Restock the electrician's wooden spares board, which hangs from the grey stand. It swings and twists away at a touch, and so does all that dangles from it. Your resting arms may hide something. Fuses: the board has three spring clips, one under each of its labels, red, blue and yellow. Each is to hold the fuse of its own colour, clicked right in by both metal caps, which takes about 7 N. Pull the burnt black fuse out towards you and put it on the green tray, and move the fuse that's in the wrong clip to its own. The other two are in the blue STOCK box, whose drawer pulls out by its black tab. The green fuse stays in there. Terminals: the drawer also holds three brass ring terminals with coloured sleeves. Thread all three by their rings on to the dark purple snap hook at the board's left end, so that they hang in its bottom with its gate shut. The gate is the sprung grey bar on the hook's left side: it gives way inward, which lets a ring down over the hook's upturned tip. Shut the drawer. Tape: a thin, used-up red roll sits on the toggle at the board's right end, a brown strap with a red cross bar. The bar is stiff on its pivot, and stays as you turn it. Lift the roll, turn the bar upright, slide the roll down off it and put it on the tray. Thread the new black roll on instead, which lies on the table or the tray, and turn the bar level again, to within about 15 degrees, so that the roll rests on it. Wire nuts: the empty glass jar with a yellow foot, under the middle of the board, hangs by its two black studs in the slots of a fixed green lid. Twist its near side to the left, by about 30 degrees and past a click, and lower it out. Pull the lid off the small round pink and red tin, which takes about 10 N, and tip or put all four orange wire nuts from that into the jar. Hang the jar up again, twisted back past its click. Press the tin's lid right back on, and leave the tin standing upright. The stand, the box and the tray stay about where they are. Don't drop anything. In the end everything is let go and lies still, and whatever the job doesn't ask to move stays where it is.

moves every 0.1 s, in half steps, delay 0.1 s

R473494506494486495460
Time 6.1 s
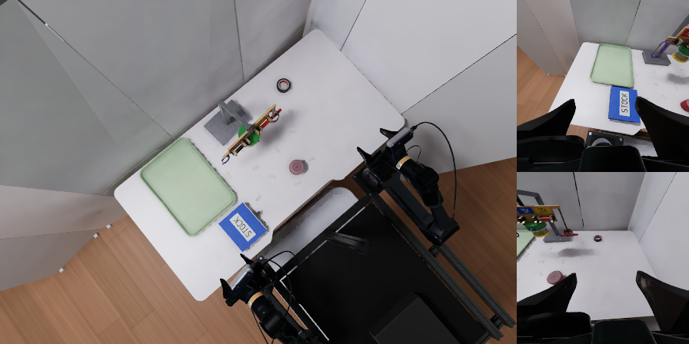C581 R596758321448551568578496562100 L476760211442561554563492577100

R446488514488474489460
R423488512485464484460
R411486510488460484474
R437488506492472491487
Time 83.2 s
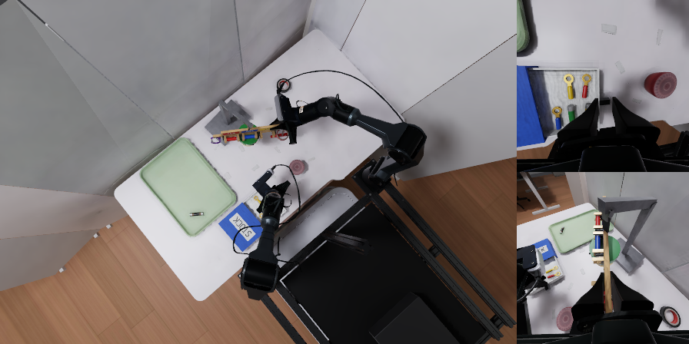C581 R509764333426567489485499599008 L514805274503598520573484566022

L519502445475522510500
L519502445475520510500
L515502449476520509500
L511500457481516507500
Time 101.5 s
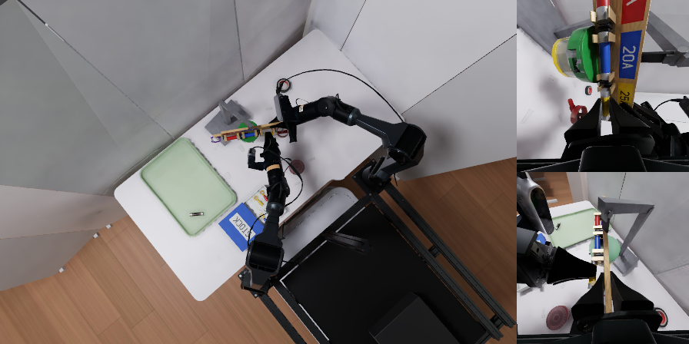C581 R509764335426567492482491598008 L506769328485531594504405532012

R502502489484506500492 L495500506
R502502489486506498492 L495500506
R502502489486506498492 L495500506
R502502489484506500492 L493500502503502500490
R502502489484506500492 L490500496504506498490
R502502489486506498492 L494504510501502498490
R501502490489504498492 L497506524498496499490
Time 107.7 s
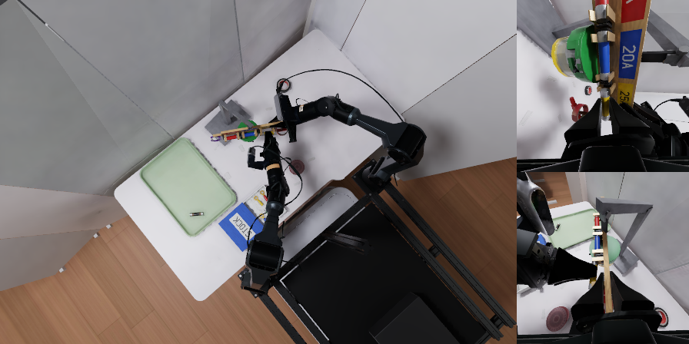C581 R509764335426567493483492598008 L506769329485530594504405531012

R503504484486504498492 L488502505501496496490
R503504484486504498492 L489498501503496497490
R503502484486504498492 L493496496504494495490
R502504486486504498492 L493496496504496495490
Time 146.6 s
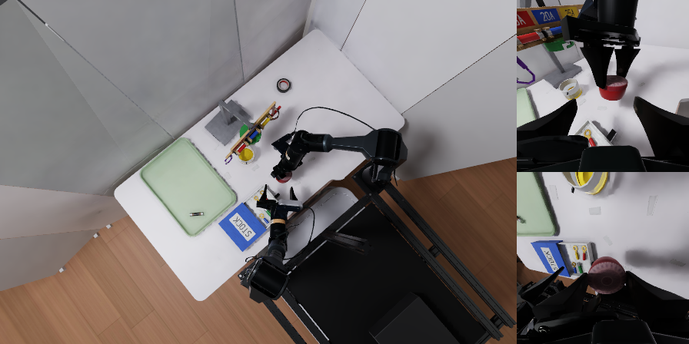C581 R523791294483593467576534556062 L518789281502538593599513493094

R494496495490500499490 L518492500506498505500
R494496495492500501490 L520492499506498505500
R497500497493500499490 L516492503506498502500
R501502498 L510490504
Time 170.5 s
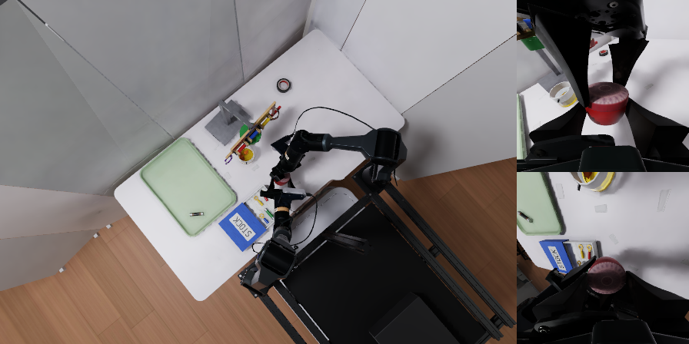C581 R522791293481591463576538553062 L521795292501537593598517492061

R503492503 L500496500
R501498498500500500490 L497494500
L497496500
hold
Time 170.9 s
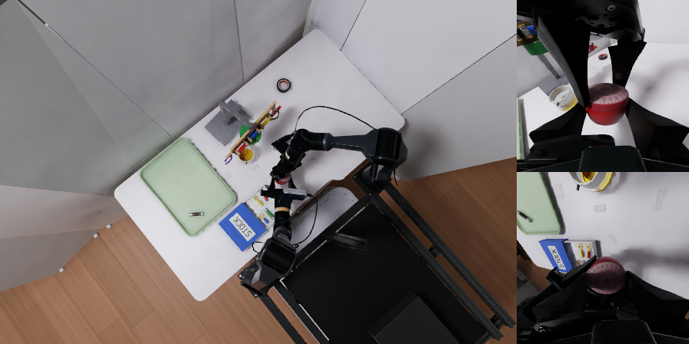C581 R522790293481591463576538553062 L521794293501535594598517492061

hold
hold
hold
hold
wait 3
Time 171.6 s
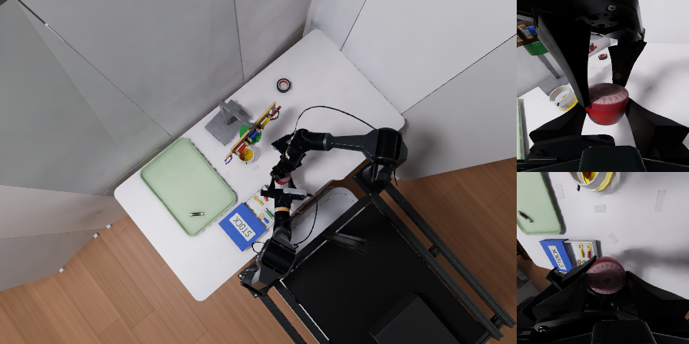C581 R522790293481591463576538553062 L521794293501535594598517492061

L499494489503498500535
L499488480503498500535
L497480455503498500528
L497478431500498503508
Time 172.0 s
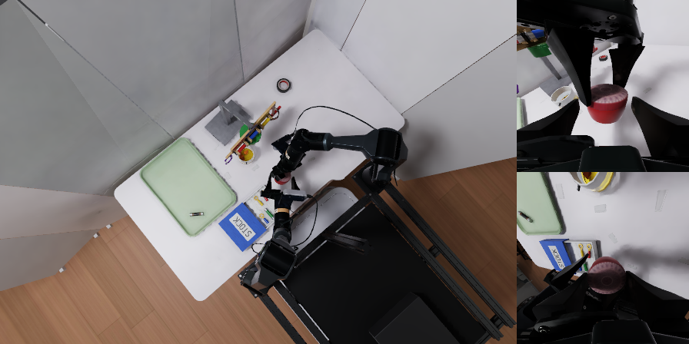C581 R522790293481591463576538553062 L521792290501534594598517493094

L498486442
R518514510511498496490 L466498463499498502500
R534528522522498490490 L438506477
R540532527528498490490 L426508481498500499500
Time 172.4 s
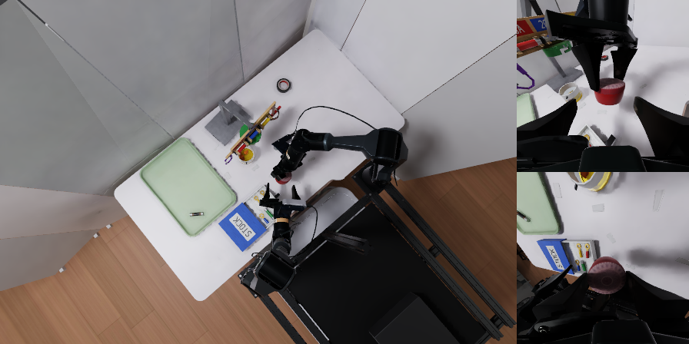C581 R525792294484593467576533556062 L517790283500534594598517494095

R537532530530498489490 L435518504498500496500
R536532532530498489490 L442528527498500493500
R533532532530498489490 L447534539495500493500
R536538532529496488490 L452542546494500492500
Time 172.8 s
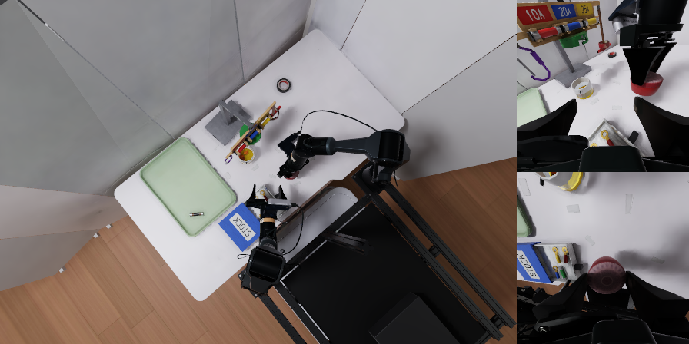C581 R533798299493598482577517561062 L505793285499535594599514496095

R537546530529496488490 L454546553495500490500
R536548529527496487490 L458548551495500490500
R523546520521498492490 L457546552495498490500
R511544512512498495490 L454544556496498489500
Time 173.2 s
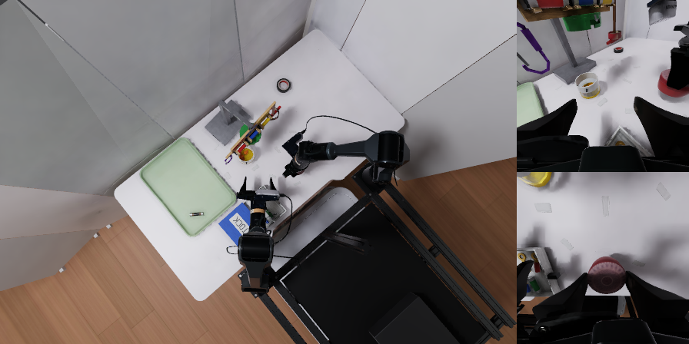C581 R539804304500600497577502564062 L496800293500537593600508497095

R503542505507498498490 L455542554495498490500
R500536503 L462542544494498492500
R500530503 L470538535494498492500
R500524503500500500490 L475534529494500495500
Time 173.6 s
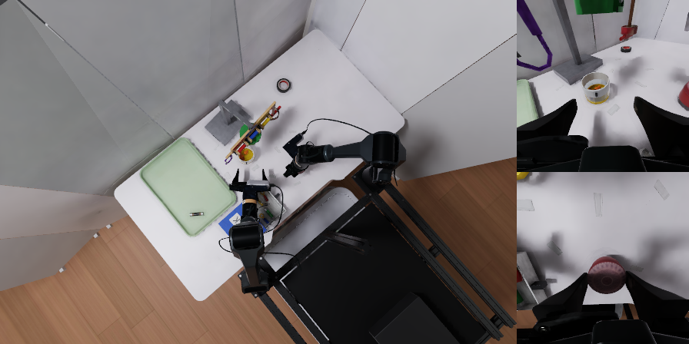C581 R540809305501600500577499564062 L490804301500538593600503499095

R500522503 L480530523494500495500
R500520503 L484528518495500496500
R500518503 L487526515
R500516503 L488524514
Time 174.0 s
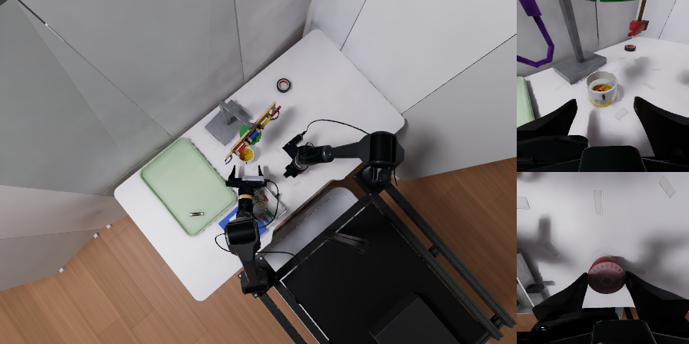C581 R540811305501600500577500564062 L486807305500538592600500499095

R500514503 L489522512494500498500
R500512503 L493520508
R497506500 L497512503496500499500
R494500498499500502490 L503508500499500502500
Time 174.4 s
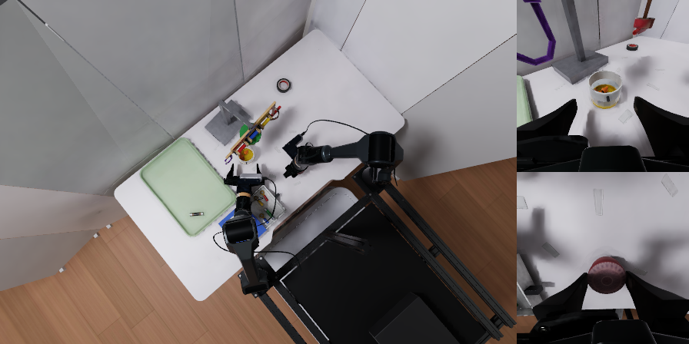C581 R540812305501600500577500564062 L485808306501539592600500499095

R496502499 L503508500
R496502499 L503508500
R496502499 L500508500
R496502499 L500508500
R496502499 L500506500
R496502499 L500506500
R496502499 L500506500
R496502499 L500506500
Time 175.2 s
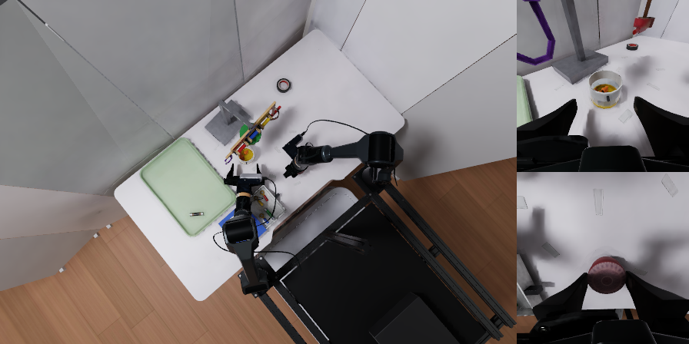C581 R539812305500600500577500564062 L485808306501539592600500499095

L500506500
L500506500
L500506500
L500506500
L500504500
L500504500
hold
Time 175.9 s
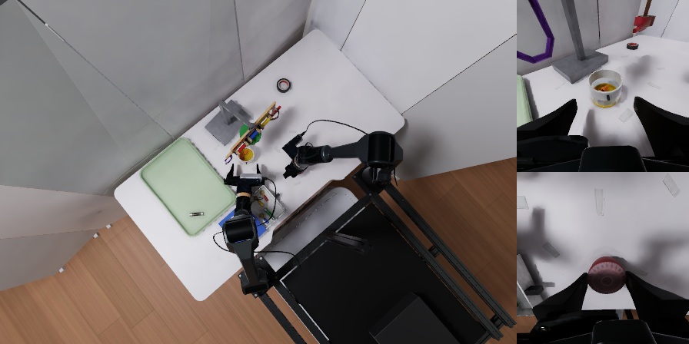C581 R539812304500600500577500564062 L484809306500540592600500500095

hold
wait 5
R499492502500500500514 L502512525508504499500
R496486502502500501514 L505524549517508502500
R496456505499498504511 L505524555516508500500
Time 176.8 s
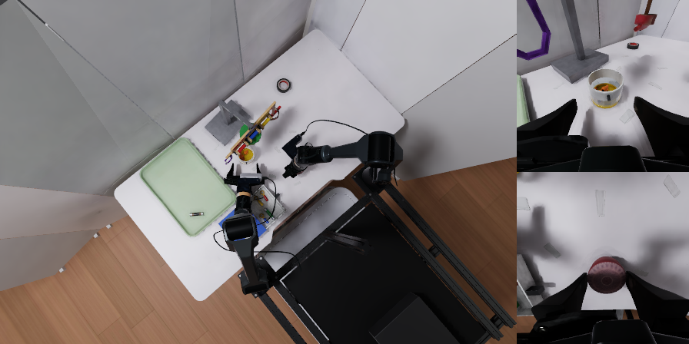C581 R538812305499600500576501564074 L484811309501537593600500499095

R499430504499494507500 L507516546513506498500
R503410505498490509500 L508512539508506497500
R506432502499492504500 L509506526505504497500
R505434507499484510500 L506510527
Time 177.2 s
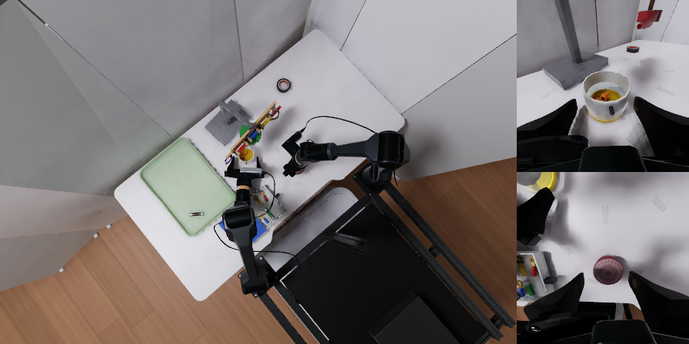C581 R537802305494600499574505567074 L485814316503532595600500497095

R502426513498476517500 L503514530501500498500
R501436511498478517500 L502514525
R498432511498476520500 L502506513
R498424511499472523500 L497498503500500500500
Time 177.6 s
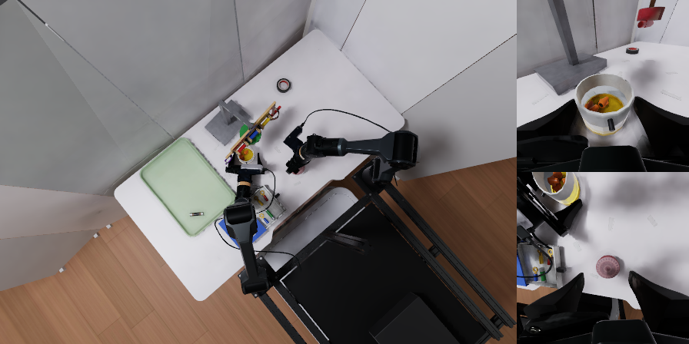C581 R536792307486599497566512574074 L486816320504529595600500496095

R501436508500476518500 L497496500
R501430508498474520500 L497496500
R499424510497470521500 L497496500
R501436508498474520500 L497496500
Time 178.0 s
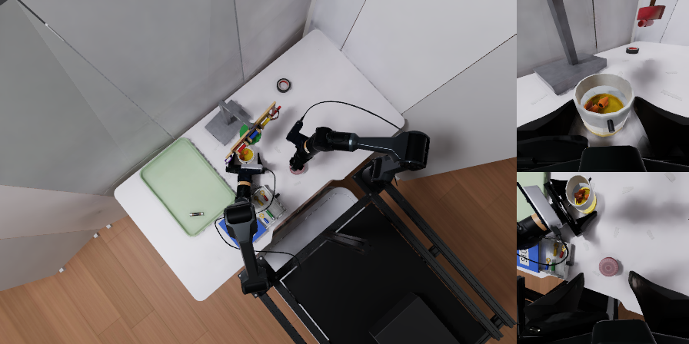C581 R535781310474596492551521583074 L486816320504530595600500496095

R499430507499472523500 L497496500
R499424507497470524500 L497496500
R500436506497476519500 L497498500
R500430506498472520500
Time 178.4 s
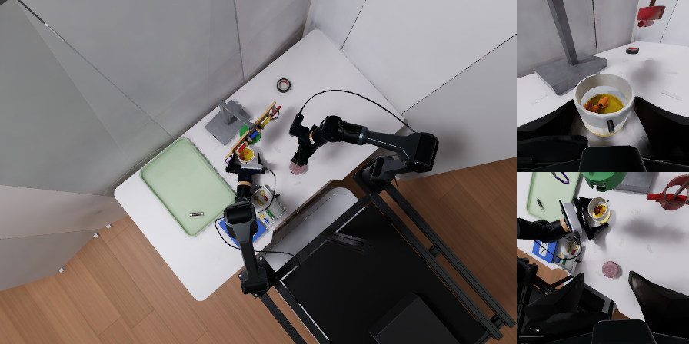C581 R533770312463592486535528589074 L486816320504529596600500496095

R499422507499470523500
R502436504500474518500
R494442510500472521500
R487446518500468524500
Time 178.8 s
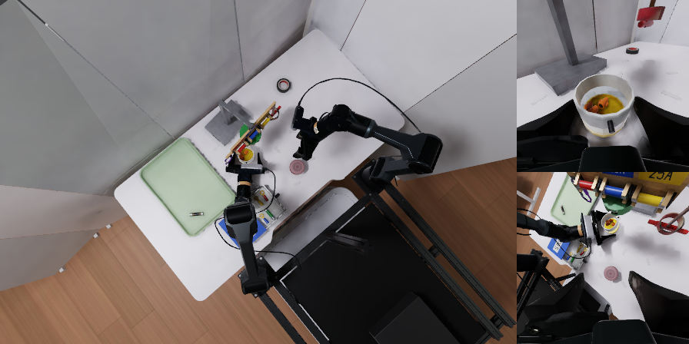C581 R532761314456588480521531593074 L486816320504529596600500496095

R475444531505466531500
R467448540508464533500
R458464551514470533500
R453476557516476533500
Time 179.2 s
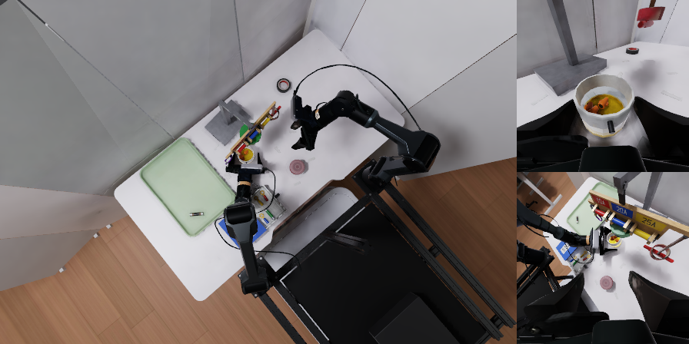C581 R526752323443578475497529596074 L486815320504529595600501496095

R459486547514482526500
R455492554517484526500
R450494560517484529500
R455496554517486526500
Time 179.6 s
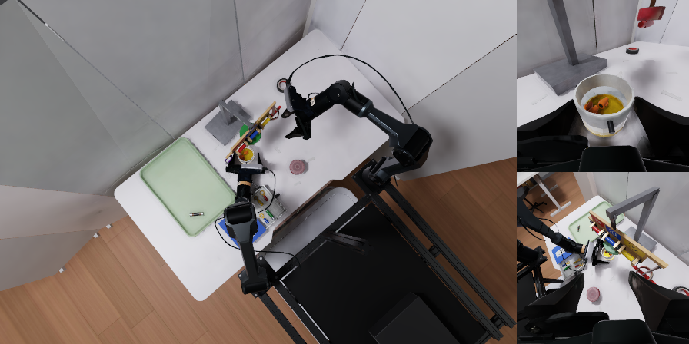C581 R519751332435572475483519597074 L486816320504530595600500496095

R453496557519486527500
R450494560519486530500
R457494552517488526500
R457510534514486517500
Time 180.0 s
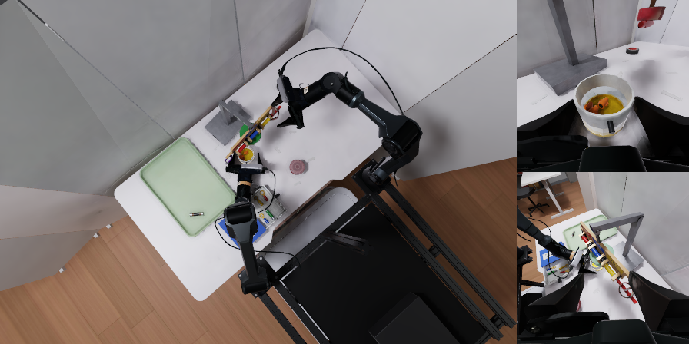C581 R511752342427564476474506596074 L486815320504530595600500496095

R457522516511486509500
R461526505509486505500
R470526498506490500500
R478522489505492497500
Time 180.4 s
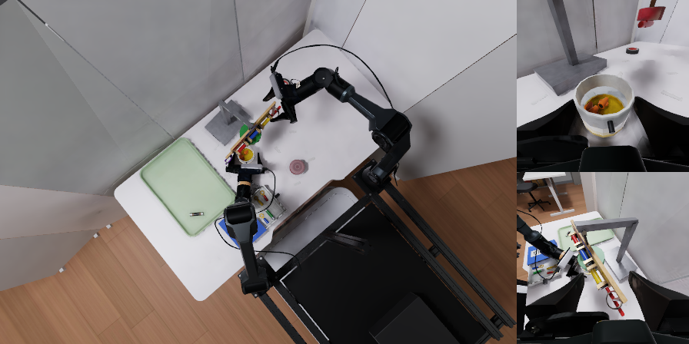C581 R506757346426563475468501595074 L486815320504530595600500496095

R484520488504494495500
R489518491502496494500
R491518492502496494500
R494516492502498494500
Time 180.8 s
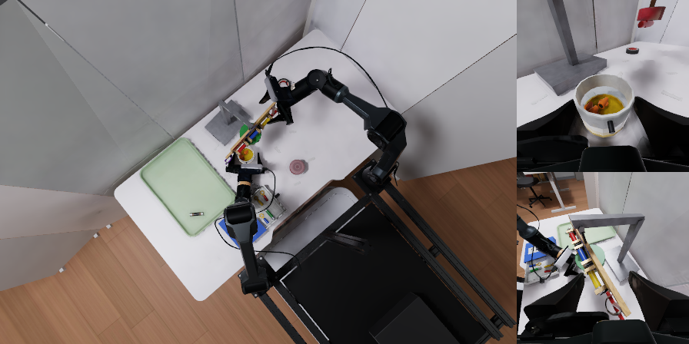C581 R503760345428564474466500594074 L486816320504530595600500496095

R494514492502498494500
R498506490
R504498490498498499500
R502496491
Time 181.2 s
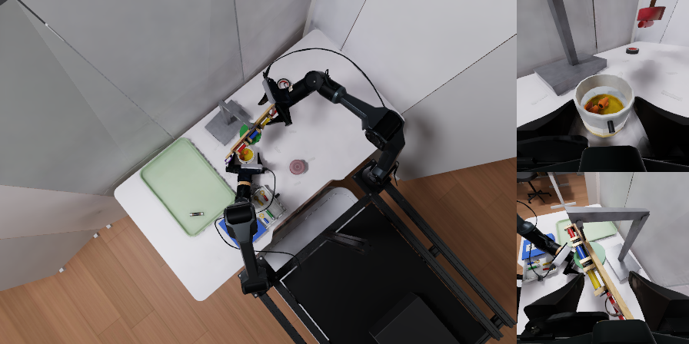C581 R503763345430566474465500594074 L486816320504530595600500496095

R502496491
R502496491
R502496491
R502496491
R502496489
R502496489
R502496491
R502496491
R504496493
R504496493
R502496491
R502496491
R502496491500498500460 L500500500500500500460
R504496493500498500460 L500498500500500500460
R504496493500498500460 L500500500500500500460
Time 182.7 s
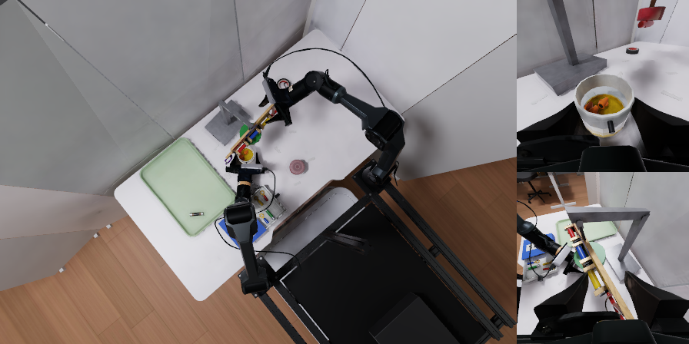C581 R503763345430566474465500594041 L486815320504530595600500496071

R502496491500498500460 L500500500500500500460
R501496496500500500471 L500500500500500500460
R496492505499506502486 L500500500500500500460
R492488515497514503488
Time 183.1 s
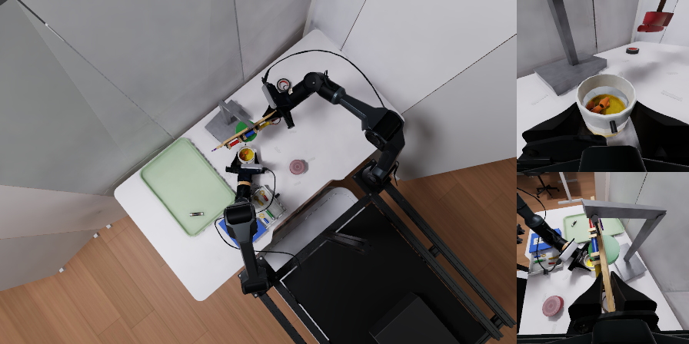C581 R504764341434568469457500590012 L486815320504530595600500496071

R489486519499516504489
R489486519499516504489
R490486521499516504490
R489486519499516504490
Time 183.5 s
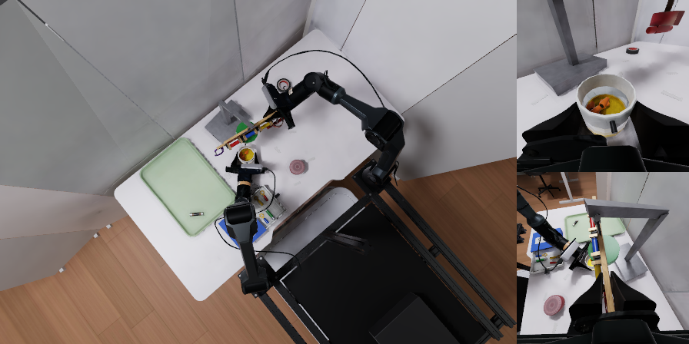C581 R505764340434568468457500590011 L486815320504530595600500496071

R503486497498514506490
R518486473499512507490
R520486465498526506490 L503476500498502499490
R515486468498538506492 L507452498
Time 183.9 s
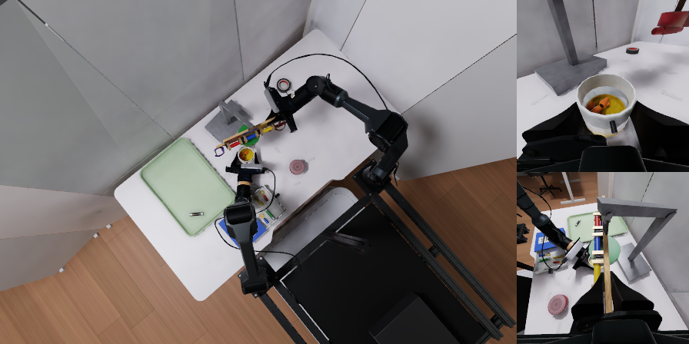C581 R507764337433568469458501591008 L486815320504530595600500496071

R515488471499542504492 L508434518501508498490
R515490471500540503492 L508426539504514501490
R513488479502528501492 L507442541504512501490
R509488489502514501492 L507444546504514501490
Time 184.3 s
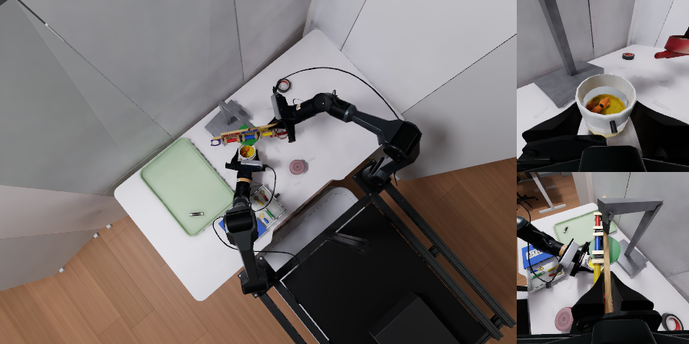C581 R508764332427567487483501599008 L487806324510531595599500490071

R508488497 L510444549504516501490
R508488497 L508454539504514501490
R508488497 L506450529504510501490
R508488497 L503450524504508501490
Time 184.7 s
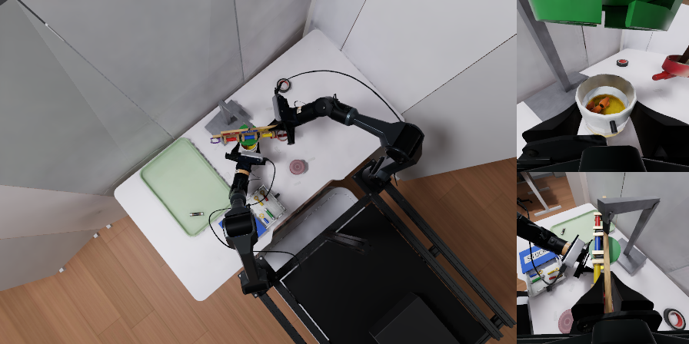C581 R508764332427567488485502599008 L489800329517531593598500482071

R508490497 L500450521506506500490
R508490497 L500450516506504500490
R508488497 L499456510
R508488497 L498460509
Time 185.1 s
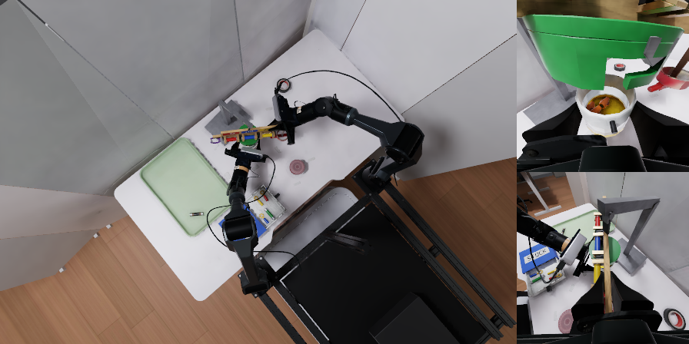C581 R508764332427567488485502599008 L490795331519531593598500480071

R508488497 L496462507
R508488497 L496464507506500500490
R508488497 L500474506
R508490497 L505486504
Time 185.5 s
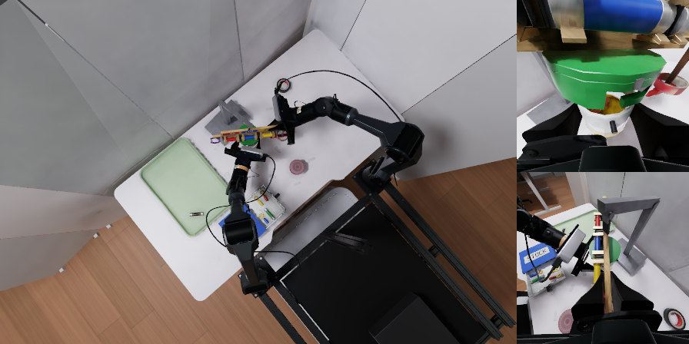C581 R508764332427567488485502599008 L490792331520531593598499480071

R508490497 L505490504
R508490497 L502490504
R508490497 L500490503
R507490498 L500490503
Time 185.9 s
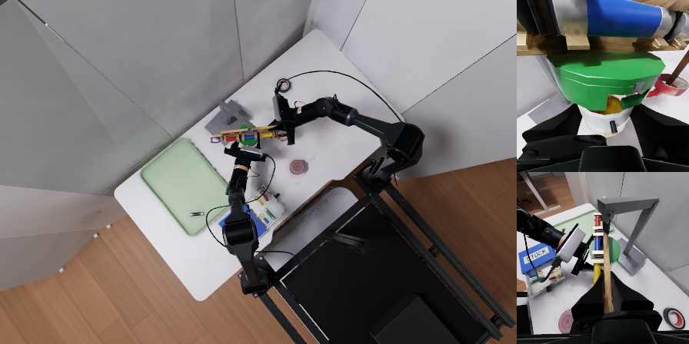C581 R508764332427567488485501599008 L489792331519531593598500480071

R507490498 L502490504
R507490498 L503492503
R507490498 L502492504
R507490498 L502492504
R507492498 L503492503
R507492498 L503490503
R506492500 L503492503
R504492498 L503492503
R504492498 L503492503
R506492500 L503490503
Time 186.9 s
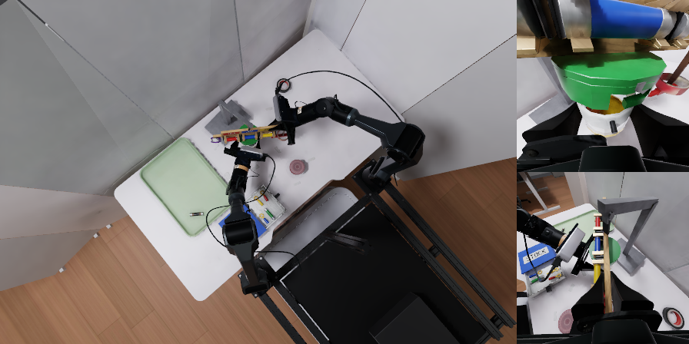C581 R508764332427567489486501599008 L489791331519531593598500480071

R504492498 L503492503
R504492498 L503494503
R504492498 L503494503
R504492498 L502494501
R504494498 L502494501
R504494498 L502494501
R504494498 L502494501
R504494498 L502494501
R504494498 L502496501
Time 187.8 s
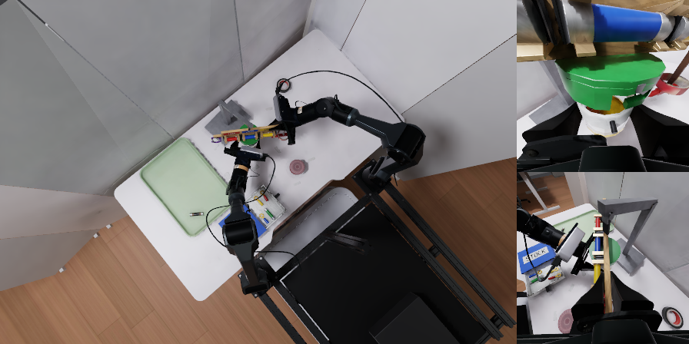C581 R508764332426567489486501599008 L489791331519530594598500480071

R504494498 L502496501
R504494498
R501494498
R501496498
R501494498
R501498498 L502486501499502504490
R501500498 L503474503496504507490
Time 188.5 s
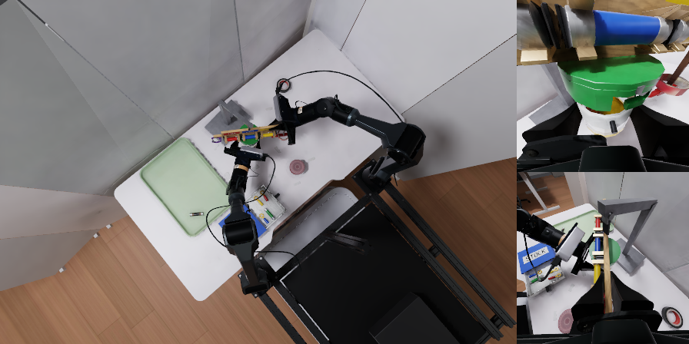C581 R508764332426567489486501599008 L489791332519529594598500480071

R501500498 L503472503496506507490
L503480503498504506490
L502490504
L499490504
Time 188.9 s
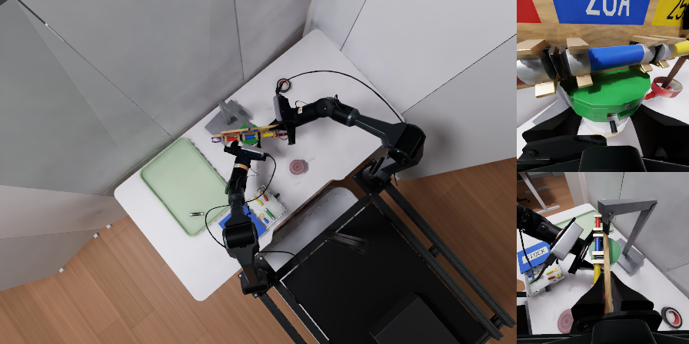C581 R508764332426567489485500599008 L490787331520531593597503478071

L499484504
L500484503
R503500497 L502480504
L505478504
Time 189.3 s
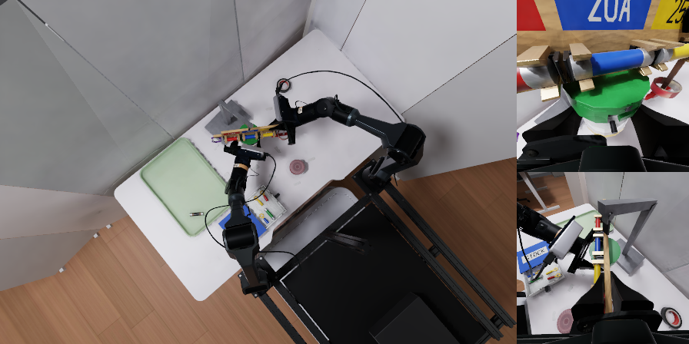C581 R508764332426567489486500599008 L490787331520532593598503478071

L505478504
L503482503
L503488503501502498490
L503488503
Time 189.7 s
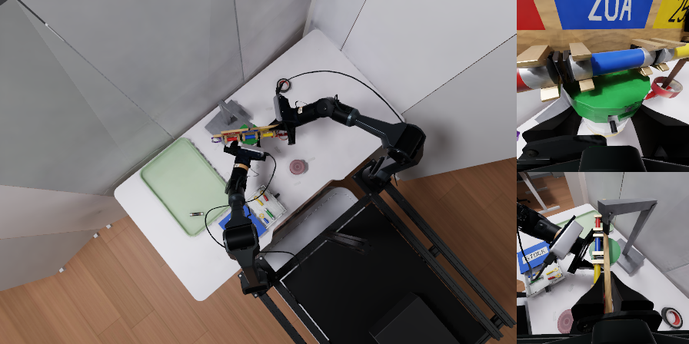C581 R508764332426567489486500599008 L490787331519533592598503479071

L503486503
L502486504
L502486504
L502486504
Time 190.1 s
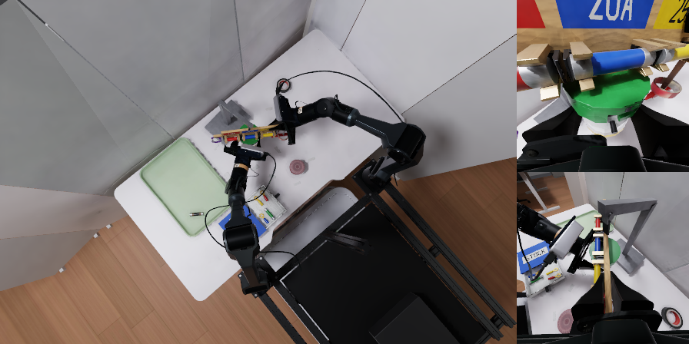C581 R508764332426567489486500599008 L490787331520534592598501479071

L502486504
L502486504
L502486504
L500488503
L500492500
